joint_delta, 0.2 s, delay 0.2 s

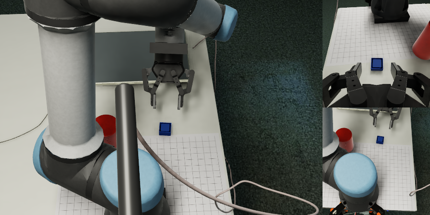R joints -209 -77 122 -93 -106 163, 284 -83 74, -70 7 -71, 10 100 0, 55. Camera -338 -38 918, 58 -3 -81, -5 -100 0

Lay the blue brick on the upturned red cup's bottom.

R496510510479500500500
